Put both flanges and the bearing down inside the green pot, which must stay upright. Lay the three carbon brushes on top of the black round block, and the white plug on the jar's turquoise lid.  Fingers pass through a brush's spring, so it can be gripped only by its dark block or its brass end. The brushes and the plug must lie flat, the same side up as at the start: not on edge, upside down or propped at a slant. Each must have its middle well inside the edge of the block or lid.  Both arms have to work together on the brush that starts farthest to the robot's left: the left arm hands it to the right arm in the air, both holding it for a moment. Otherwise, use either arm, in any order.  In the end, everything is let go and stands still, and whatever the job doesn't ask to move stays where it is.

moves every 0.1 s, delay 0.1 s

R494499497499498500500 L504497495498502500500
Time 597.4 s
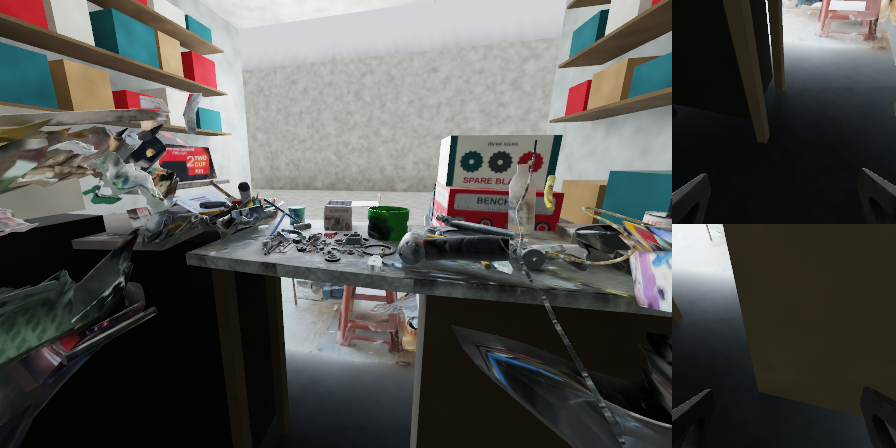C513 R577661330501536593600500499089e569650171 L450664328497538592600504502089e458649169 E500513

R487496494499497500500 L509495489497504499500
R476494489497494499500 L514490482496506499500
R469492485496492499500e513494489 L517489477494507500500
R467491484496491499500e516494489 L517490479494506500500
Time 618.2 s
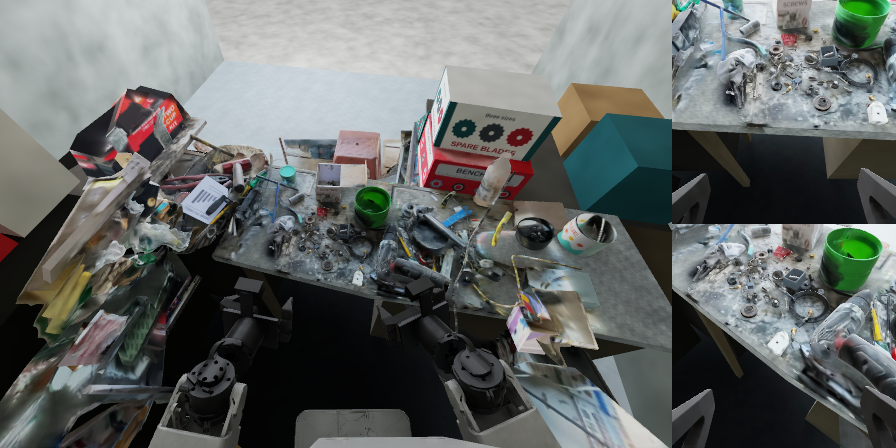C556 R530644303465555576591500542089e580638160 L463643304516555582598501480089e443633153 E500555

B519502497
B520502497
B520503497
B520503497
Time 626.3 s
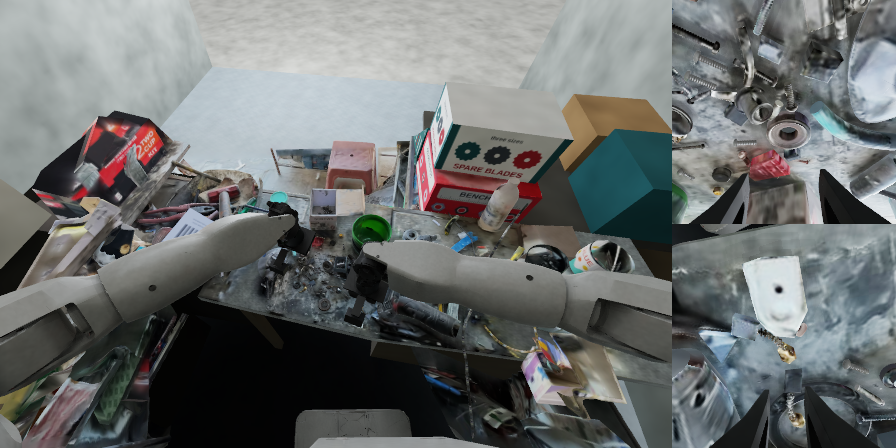C555 R520684316500600499408500538021e619611277 L476682350511597522410501543042e394600267 E500555

Re500494504 L501496512
R500498501 L500501508e501486511
R500495504 L501507501e500484512
R500496503 L502502503
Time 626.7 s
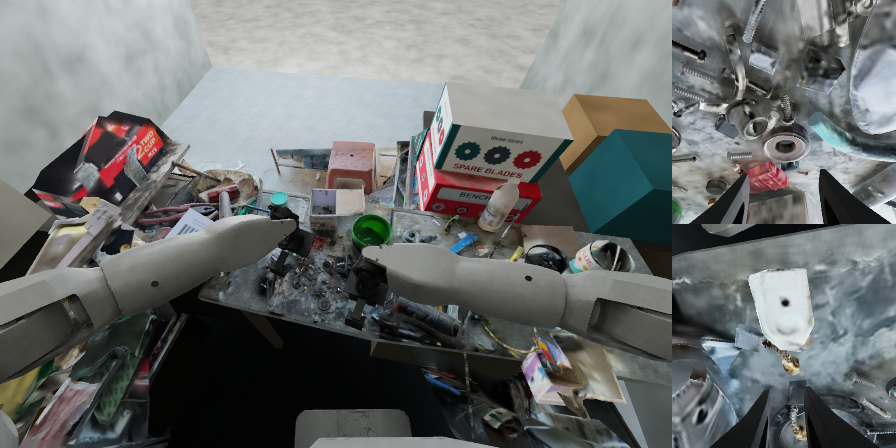C555 R520686315500600498407501537021e619610277 L475685351511597523410500543042e394597269 E500555

R500497502 L502496510
R500497502 L502499507
R500496502 L503503501e502489509
R499496501 L502502500e501488509
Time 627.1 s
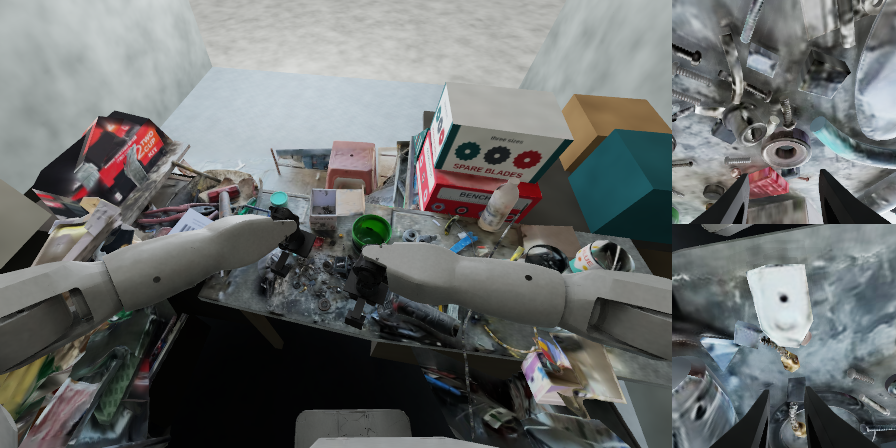C555 R520686315500600499407501538021e619610277 L475685353511596525409500542042e394594271 E500555

R499497501 L502495505
R500498500 L503490510
R500497500 L502494505
R500497500 L502498501
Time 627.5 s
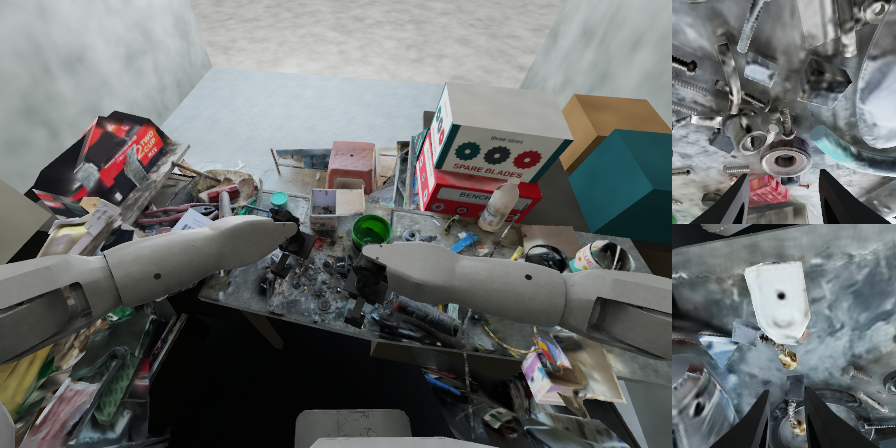C555 R520685315500600499407501538021e619610277 L475684354511596525409499542042e394592273 E500555

R500498500 L502499500
R500498500 L502498500
R500498500 L502498501
R500498500 L502499501
R500497500 L502499500
R500497500 L502498500
R500498500 L502498501
R500498500 L502499501
R500498501 L502498501
R500498500 L502498501
R500498500 L502498501
R500498500 L502498500
R500498500 L502498500
R500498500 L502498501
R500498500 L502498501
R500498500 L502498500
R500498501 L502499500
R500498500 L501498501
R500498500 L501498501
hold
R499502501500499499500 L501502500
R497505501 L501507501
R497504501 L501508501
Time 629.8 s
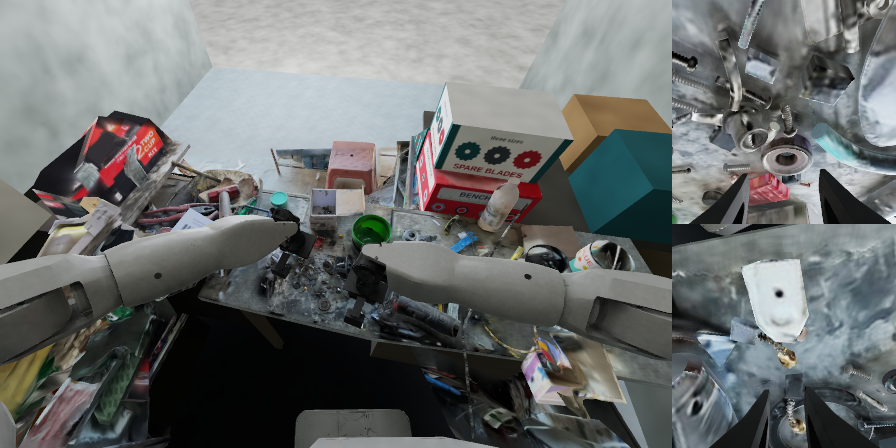C555 R519686316501600499408501538021e618610277 L475685354512596525409500542042e394593273 E500555

R498505499 L501508501
R499507499 L502509501
R500508499 L502510500
R500508498 L502511499
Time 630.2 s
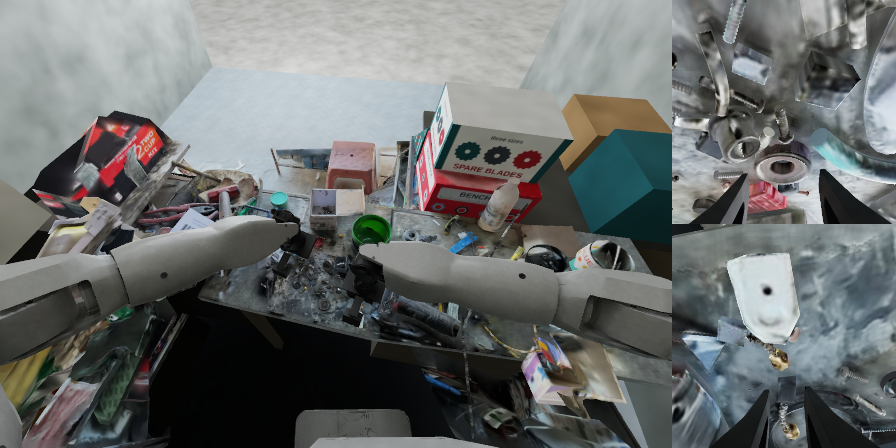C555 R519688317501600499407501538021e617611278 L475688356512596526409500542042e395594274 E500555

R500508498 L502511499
R500506498 L501508500
R500503498 L501506500
R500501498 L501504498
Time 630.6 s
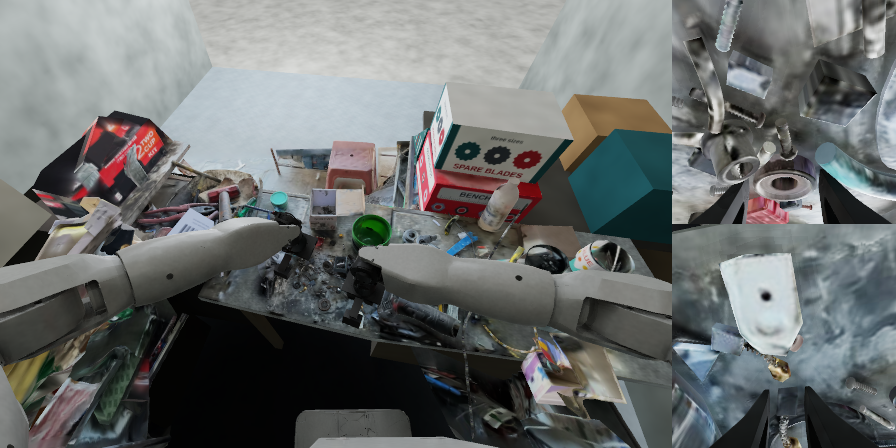C555 R519690317501600499407501538021e616612277 L476690356512596525409500542042e397594274 E500555

R500501499 L500503497
R500502498501499500495 L500503497500500500495
R500502498501499500495 L500502497500500500495
R500501498500500500492 L500502497500500500492
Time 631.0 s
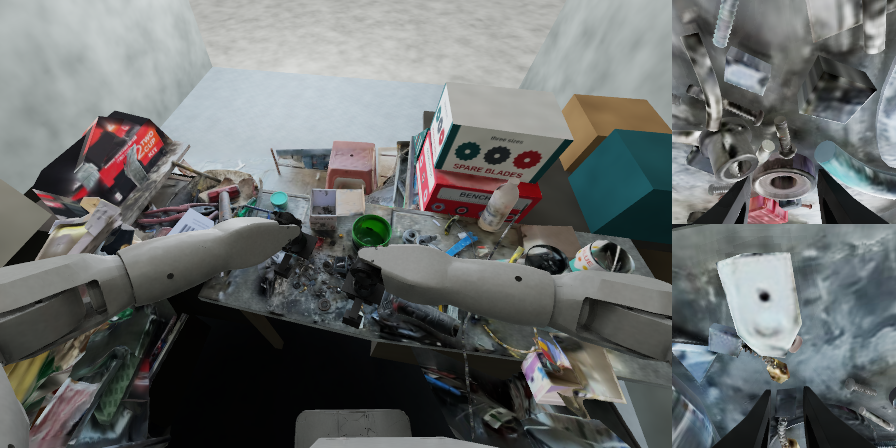C555 R519690317501600500407501537016e616612277 L476690357512596526409500542037e397595274 E500555

R500500499499500500493 L501503496499500500492
R500500499500500500494 L501503496499500500492
R500500499500500500495 L500502496499500500492
R500500499500500500495 L500502496499500500495
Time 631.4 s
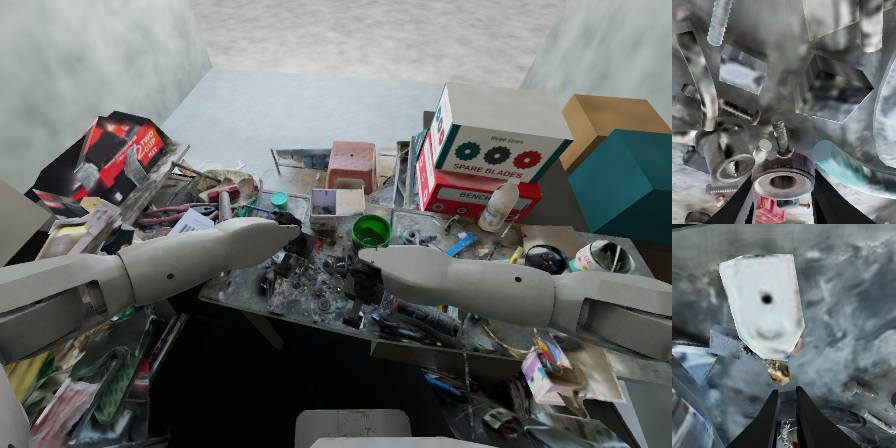C555 R519690317501600500407501537011e616612277 L476690357511596526409499542032e397595274 E500555

R500500498500500500495 L500502496500500500495
R500500499500500500506 L501503496499500500506
L500503496
L500503496
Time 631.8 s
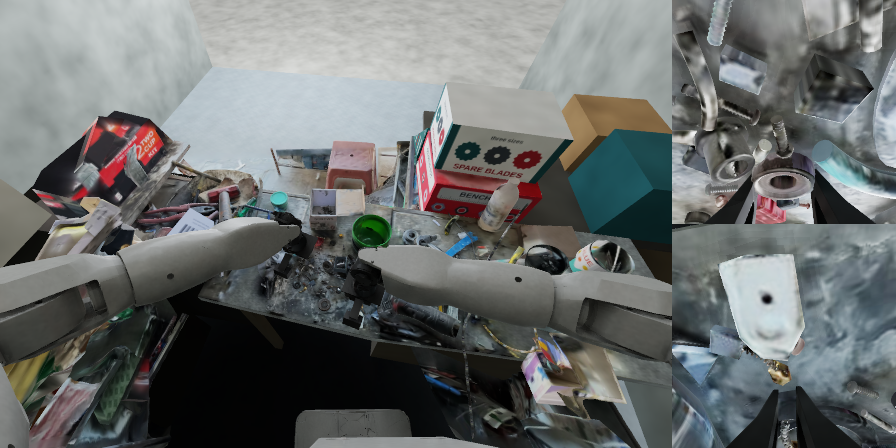C555 R519690317501600500407501537011e616612277 L476690357511596526409499542032e397595274 E500555

L501503496
R500500500 L500500500500500500500
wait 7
R500492500 L500492499
R500485500 L500484499
R501470501 L500469500
R500457501 L500456501
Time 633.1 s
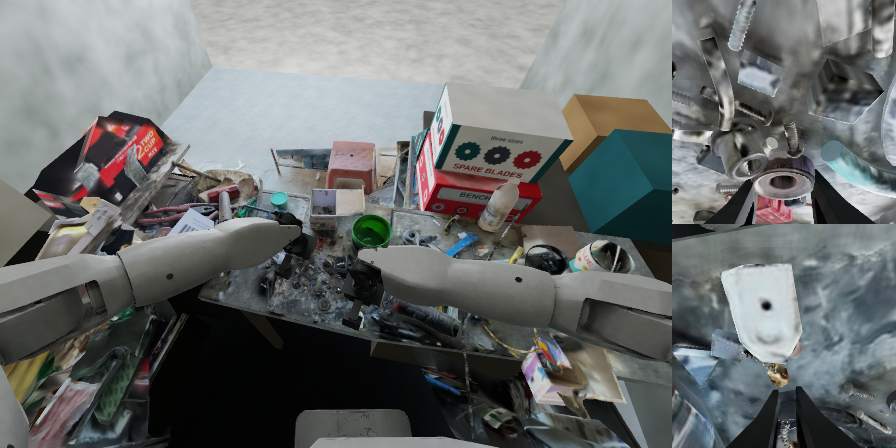C555 R518687315501600499407501536011e618610278 L477688354512596524409501542032e396593274 E500555

R508445509501503501500 L506443506500495500500
R514441513501506501500 L514437509499491500500
R525457515500509501500 L523454506497490499500e508480520
R530473517499511501500 L529472503497490499500e515484523
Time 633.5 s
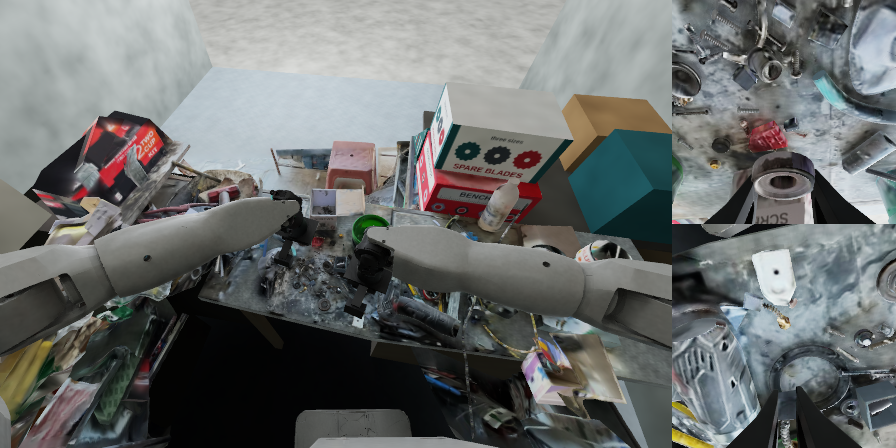C555 R522667319499600499410499543011e623604279 L480668356509597523405502530032e395589276 E500555

R535482516498512500500e525479496 L530478505498489500500
R523489508498507500500e517482500 L521484505499493500500
R524492513500508500500 L519492503498493500500
R527492518500511501500 L520494505497489500500
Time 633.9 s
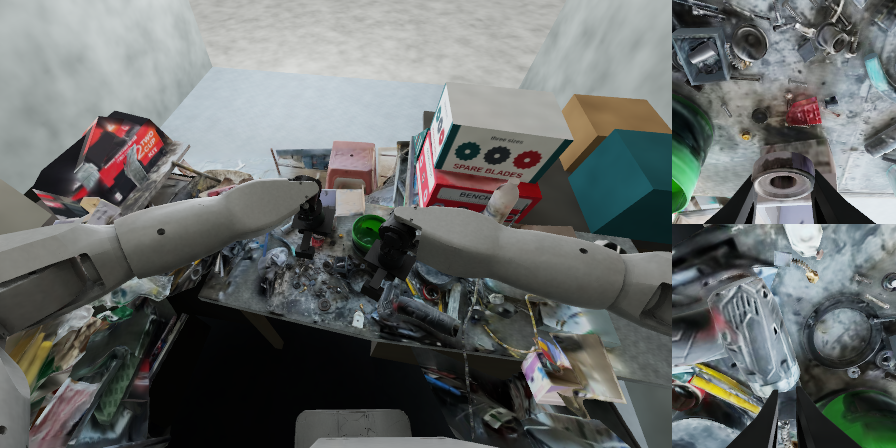C555 R532664324498600497416500555011e631599277 L489664357506598520402502518032e401587283 E500555

R532495518498513502500 L524493505497488500500
R538497519498514501500 L531493504497489499500
R538499517498514501500 L532495502496489499500
R535499516497513501500 L529496503496488499500
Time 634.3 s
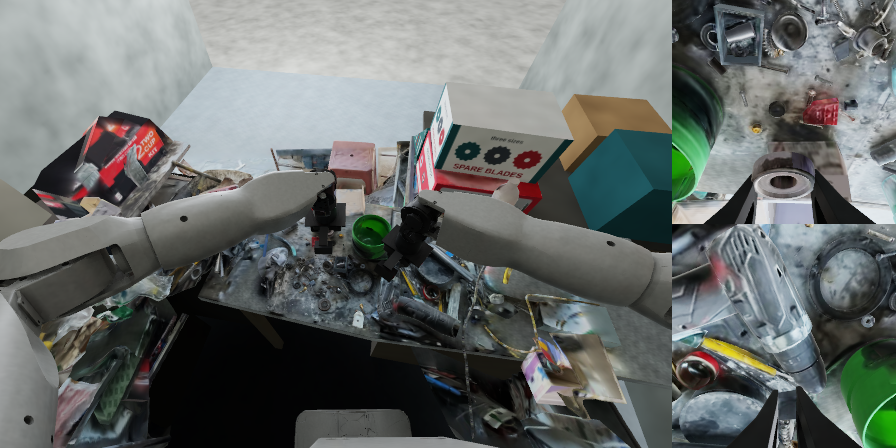C555 R544662331494600495427499569011e637596274 L498663358503599515400503499032e409589288 E500555

R535500517497513501500 L528496504496487500500
R535500518498514501500 L529497503496487500500
R532501515498513501500 L529498501496489499500
R527512511498510501500 L532498501496487499500
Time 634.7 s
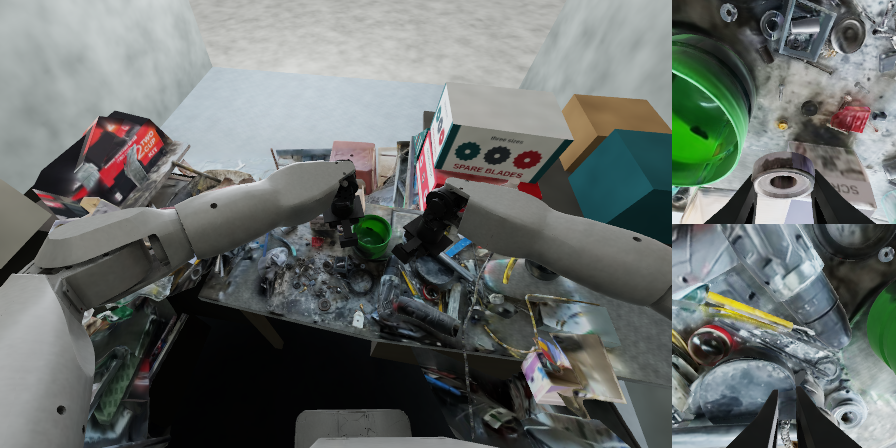C555 R557663338491599494441500581011e641595270 L508663360501599510402503480032e420592293 E500555

R523522510499509501500 L534498502495484500500
R516519505499506500500 L526497501496489500500
R507521499 L530500500496490499500
R501523499 L532503502495485500500
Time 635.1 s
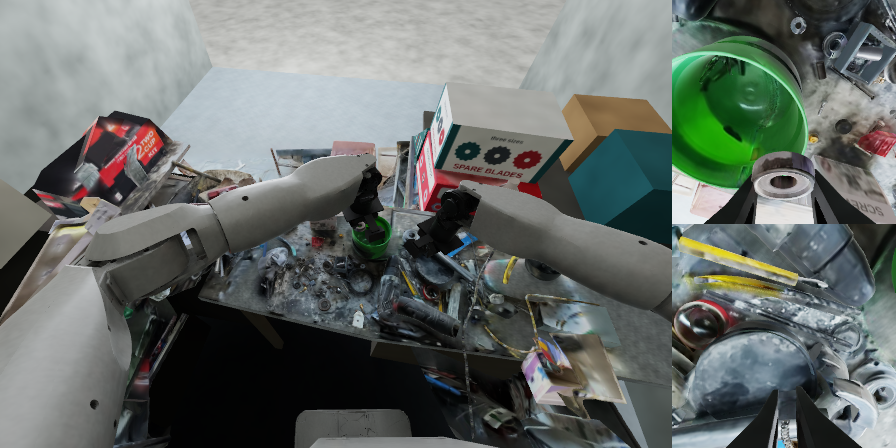C555 R564672341490599494449500586011e643597268 L519663361500600505407502462032e432595296 E500555

R499522499 L524518503496487500500
R499519498 L522527498497494499500
R499511498 L512524496498497500500
R499505500 L503523497
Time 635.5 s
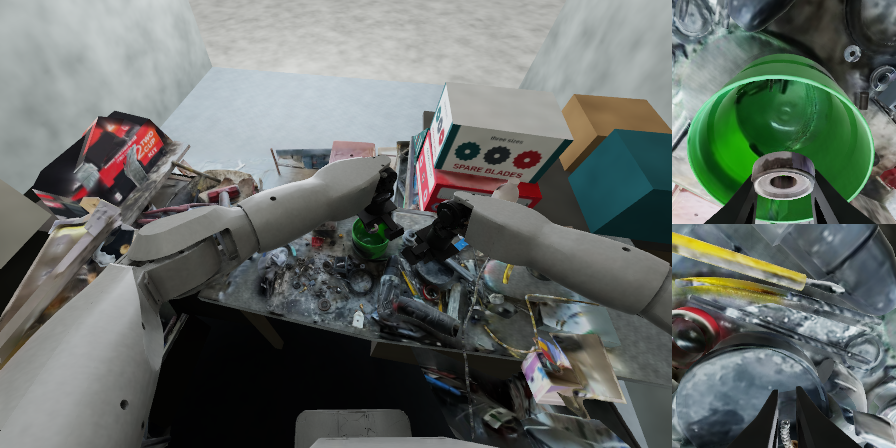C555 R564680341490599493449501586011e641599267 L527671362500600500414500450032e441599297 E500555

R499502500 L500519500
R500502501 L499516502
L500509501
L503507499
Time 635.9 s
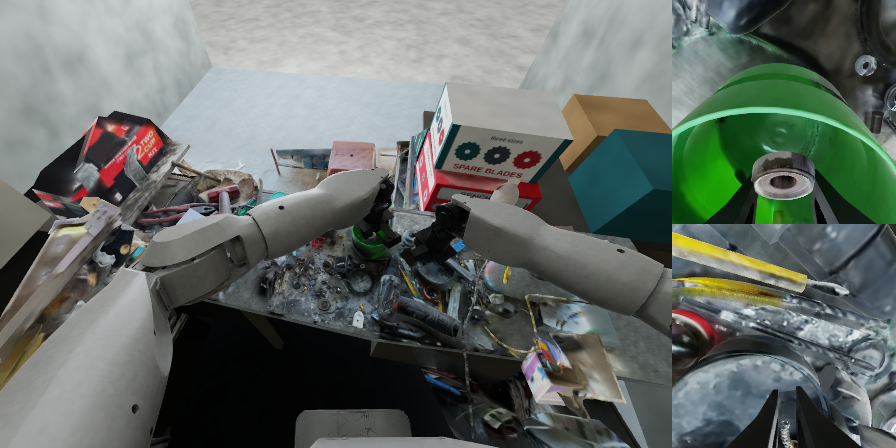C555 R564681341490599493449500586011e640600267 L526679362500600499415499448032e444602295 E500555

R499498500 L502507499
R499498500 L501507499
R499498500 L500506499
R500498500 L501504500
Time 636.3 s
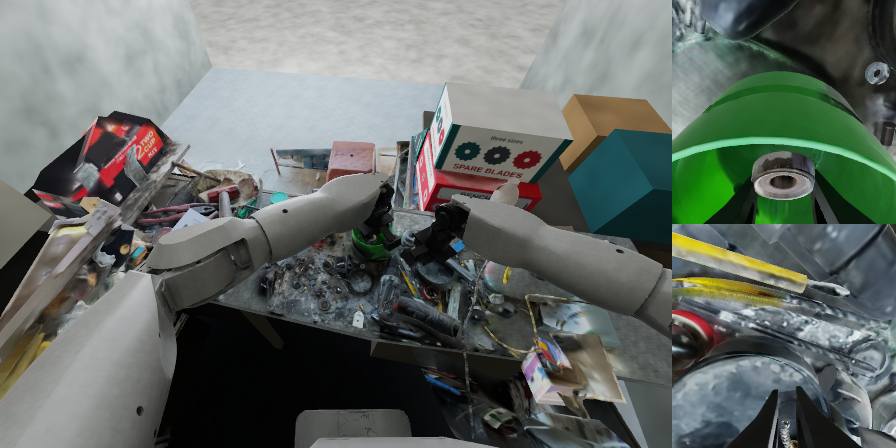C555 R563681341490599493449500586011e640600267 L526682362500600499415499448032e445603295 E500555

R500498500 L501504500
R500498500 L501505500
R500498500 L501504499
R500498500
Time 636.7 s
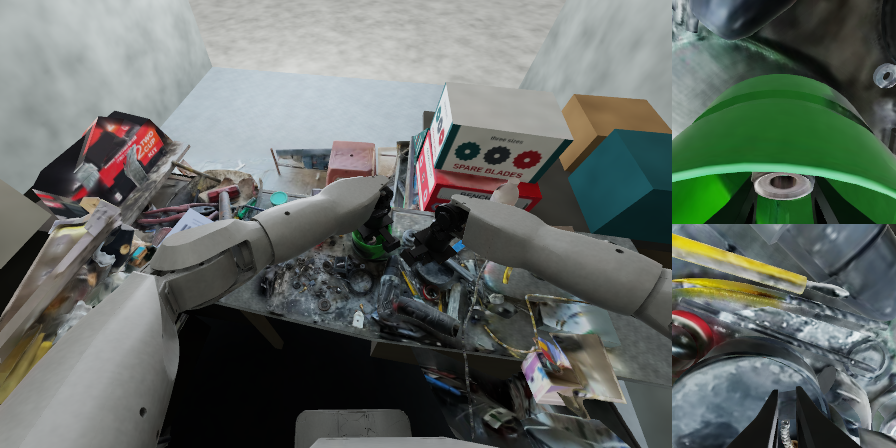C555 R563681341490599493449500586011e640600267 L526685362500600500415499448032e446604294 E500555

R500498500 L501498500
R500498500 L501497500
L501497500
L501497500
L501497500
L501497500
L500497500
L500498500
L500498501
L500498500
L500498500
L500498500
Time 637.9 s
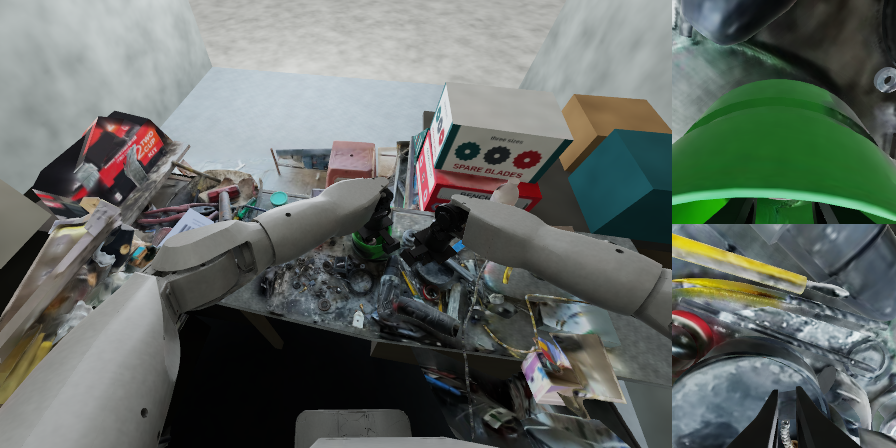C555 R563681341490599493449500586011e640600267 L526685362500600499414499449032e446604294 E500555

L500498501
L500498501
hold
L500498500
L500498500
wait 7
L499499500500500500514
L499499500500500500507
hold
hold
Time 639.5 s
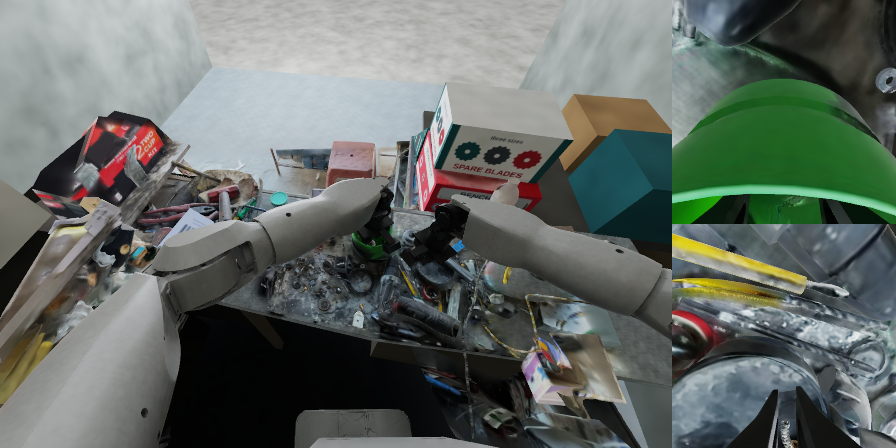C555 R563681341490599493449500586011e640600267 L527685362500600500414500449039e446604294 E500555

L499498500
hold
hold
R500498500500500500514 L500491500
R500499500500500500511 L500483500
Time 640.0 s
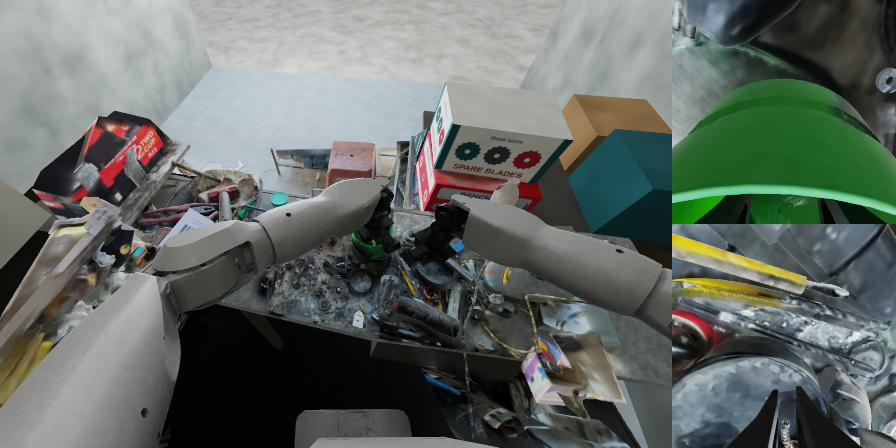C555 R563681341490599493449500586014e640600267 L527685362500600499414500449039e446604295 E500555

R500493500500500500506 L501471500
R500487500 L498462503
R500487500 L498465505
R500475501 L489462498501497499495
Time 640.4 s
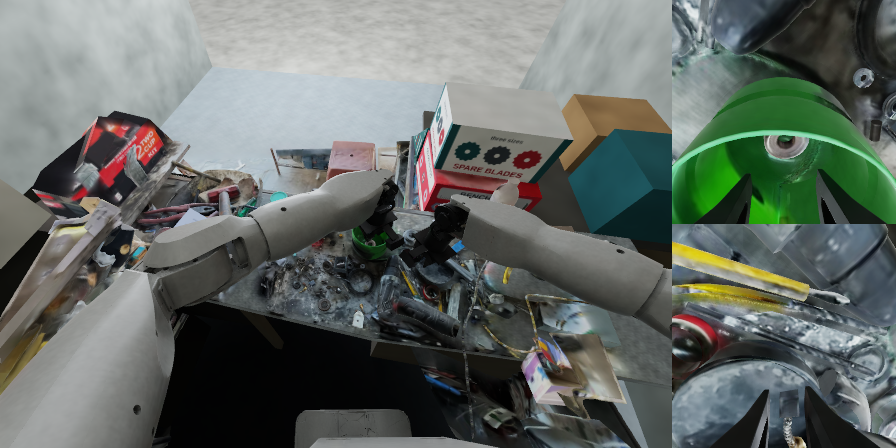C555 R562680340490599493448500585021e641599267 L528673362500600500413500450039e442601295 E500555

R500463501500499500500 L480457489500495500495
R492462498501495500500 L469471484500493500495
R487469496502492500500 L464488485501491500500
R483475491501490500500 L462498482500491500500
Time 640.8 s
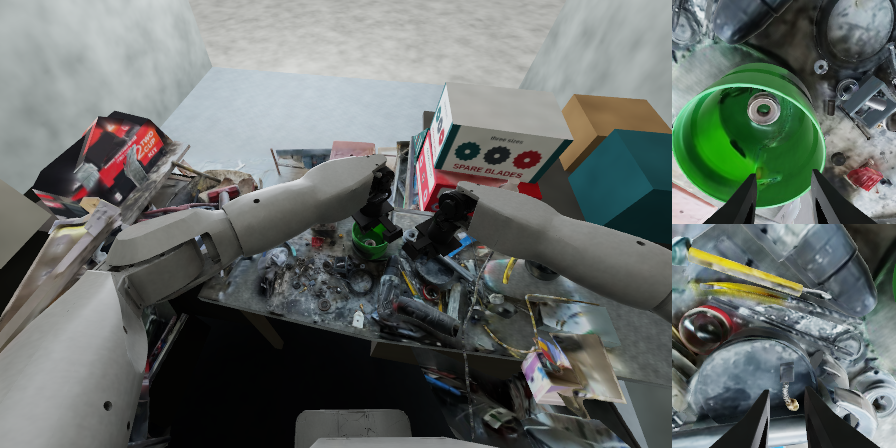C555 R561666340490599494444500583021e643596268 L519661357500600501418501443031e431598294 E500555

R487484492501493500500 L472502485499494500500
R486491492501492500500 L474504482499494500500e472493491
R483495490501490499500 L471501481499492500500e468490489
R480495488501488499500 L468498478499492500500
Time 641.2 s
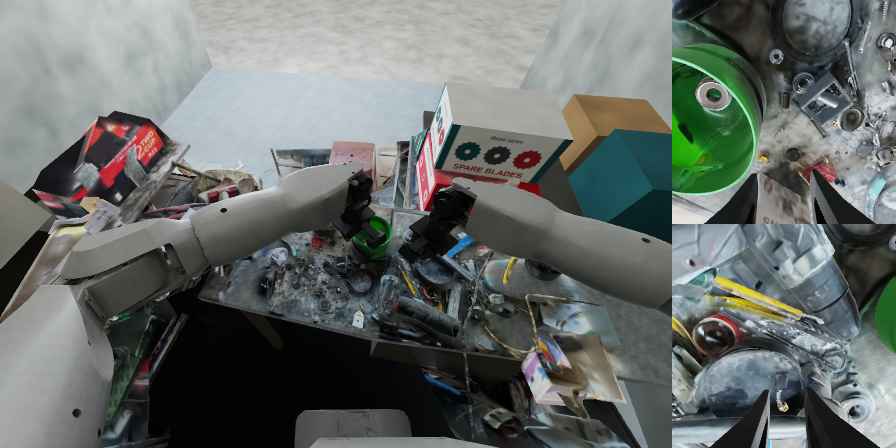C555 R556663336492599493434500576021e642594270 L509664348500600499423500436031e419597289 E500555

R482494491501491500500 L473495490500494500500
R483496491501491500500 L472498488500493500500
R481497489501489499500 L470500482500492500500
R479498487501487499500 L469501477499492500500
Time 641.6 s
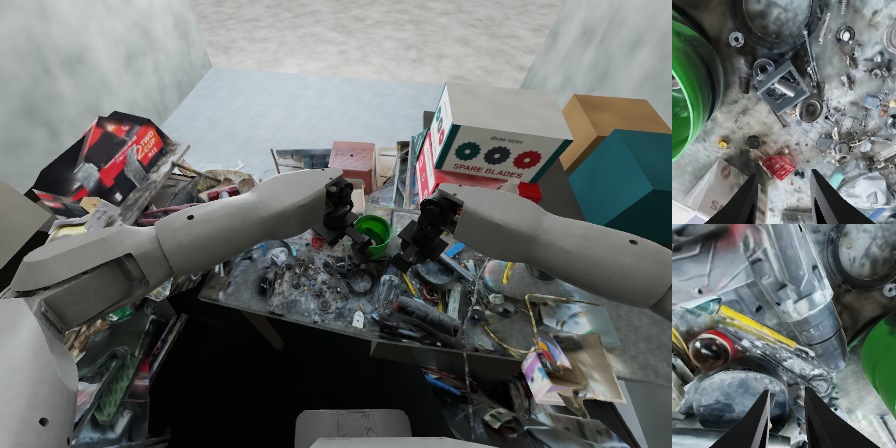C555 R549663331494600494425500566021e639595272 L499661344501600501430501429031e408595284 E500555

R474497486502486500500 L464503478499491501500
R472496486502485500500 L464502479499491501500e468490479
R477497487501487500500 L471500482499493500500e473489482
R475497487502486499500 L471502483500493500500
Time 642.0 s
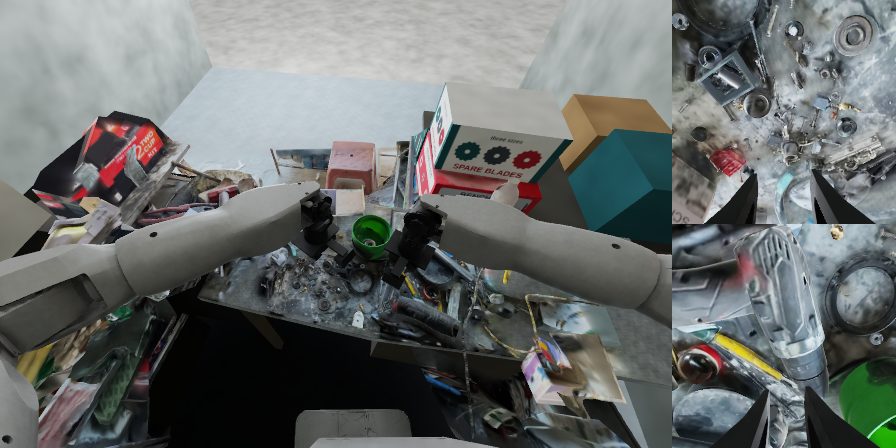C555 R540663326496600494413499550021e636596275 L486663335499600499438499422031e397593276 E500555

R473497485502485499500e487495515 L469505482500492500500
R478496488501488500500e490493513 L476504485500494500500
R475495488502487500500 L478514485499494500500
R471497487503484500500 L480520485499494500500
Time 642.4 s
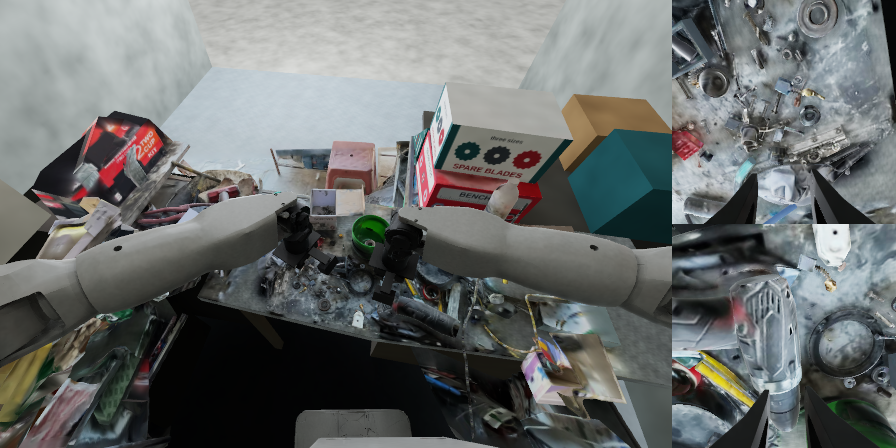C555 R531663320498600496406500533021e631596280 L476664331500600502445501416031e390591269 E500555

R480500489501489500500 L487515487499496500500
R478507486500489500500 L490517490
R476514486501486499500e482503510 L492521494499498500500
R483512489501490499500e486501508 L495516496
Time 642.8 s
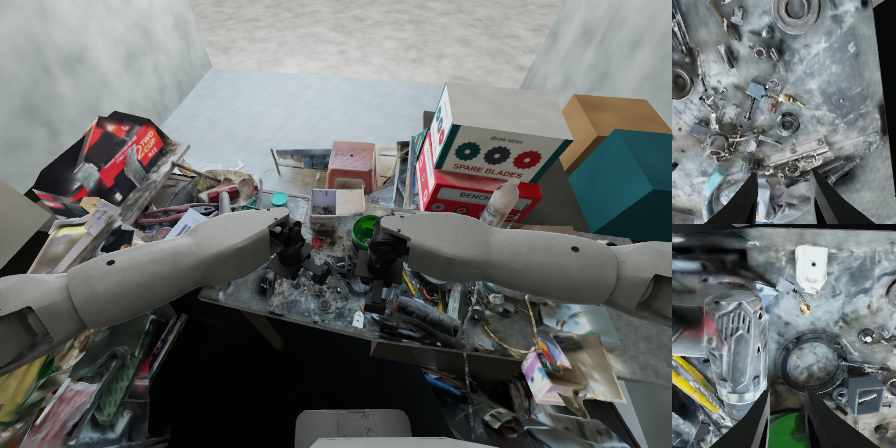C555 R524666316501600498401501515021e626598283 L473672328500600501448501415031e388593265 E500555

R484516492501493500500 L496516497
R488521497501494500500 L499517498
R493521496500496500500 L498514499
R496520494 L500513497
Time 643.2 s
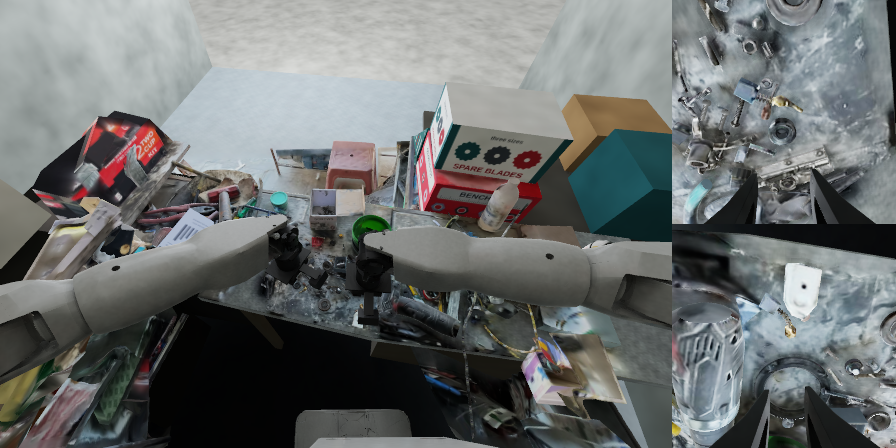C555 R519674313501600499400501507021e621600284 L471678327500600500449500414031e388595264 E500555

R497517497e495515490 L501511499
R499516500e495516490 L501510500
R499513496 L501507499
R500511494 L501506498
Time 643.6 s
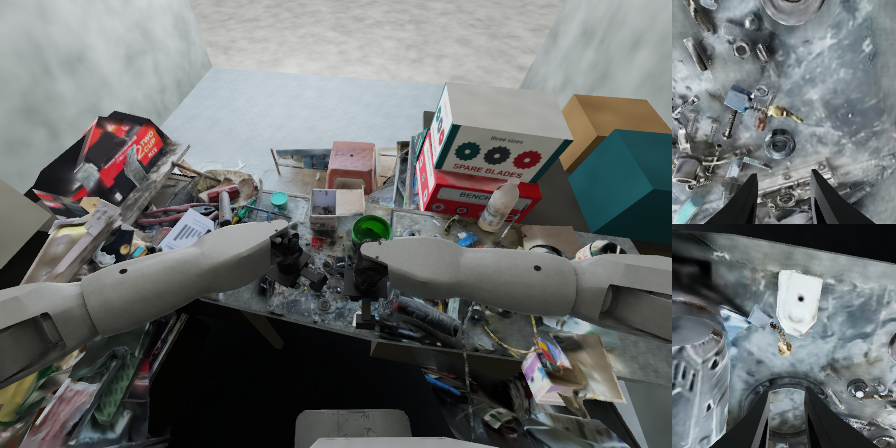C555 R518680313500600499400500506021e620605281 L471681327500600500449500414031e389596263 E500555

R499508498 L501505499
R499507500 L500505499
R499507500e496508494 L501505499
R499506498e497508493 L501504499
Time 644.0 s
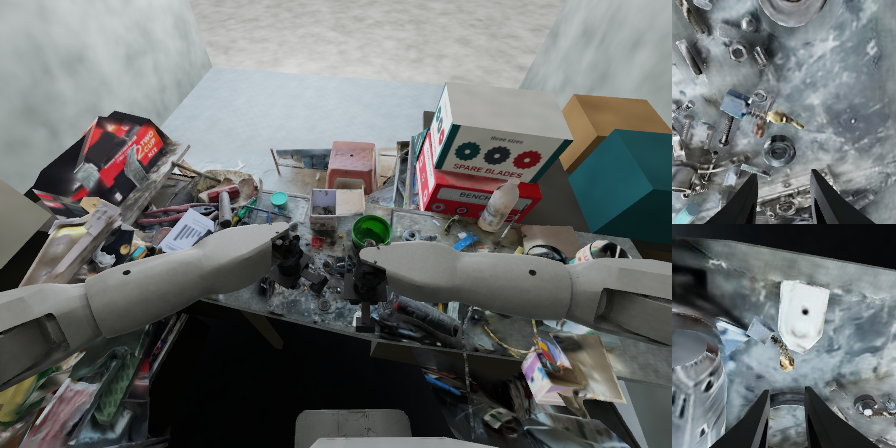C555 R518683313500600500400500506021e619606280 L471683327500600500449500414031e389597263 E500555

R499507496 L501504499
R500507497 L501504499
R500504500 L501503499e501504496
L501502499e501504496
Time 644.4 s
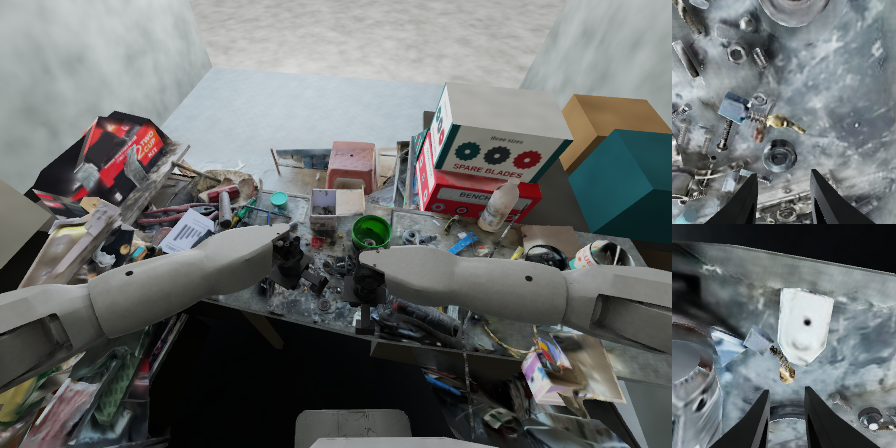C555 R518685313500600499400500506021e619608279 L471685327500600500449500414031e390598263 E500555

L501502497
L500500498
hold
hold
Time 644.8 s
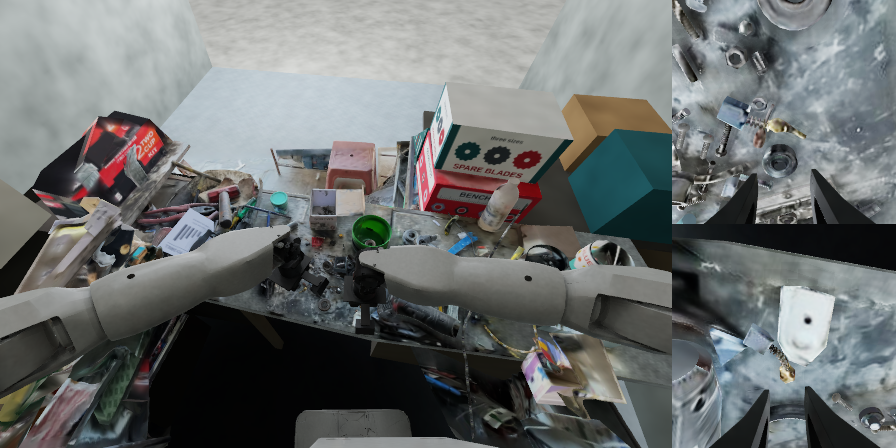C555 R518685312500600499400500506021e619609279 L471685326500600500449500414031e390599263 E500555

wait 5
R500502499500499499500 L500502501
R500505498 L501507502
R500504499 L501507501
R500504499 L502508500
R501506501 L501509500
